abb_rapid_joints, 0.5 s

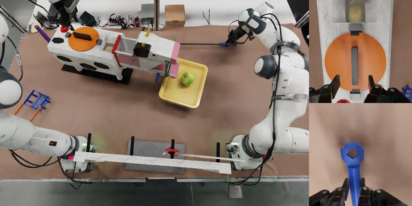R joints -8 64 1 -53 21 114 76, 785 -551 43, 2 34 -94, -100 3 -1, 21. L joints -11 4 1 -90 -3 97 97, 583 441 434, 0 0 -100, -97 25 0, 51. Camera -85 10 1040, 35 2 -94, 0 -100 -2
T_ROB_R: MoveAbsJ [-8.3,63.6,0.6,-52.6,20.8,114.0,76.1], vmax, fine, tool0;
T_ROB_R: g_MoveTo 20.6;
T_ROB_L: MoveAbsJ [-11.1,3.9,1.5,-90.2,-2.7,97.2,97.0], vmax, fine, tool0;
T_ROB_L: g_MoveTo 50.9;

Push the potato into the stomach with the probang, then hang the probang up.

T_ROB_R: MoveAbsJ [-11.9,40.5,-1.0,-76.5,21.9,112.6,72.1], vmax, fine, tool0;
T_ROB_R: g_MoveTo 0.0;
T_ROB_L: g_MoveTo 50.5;
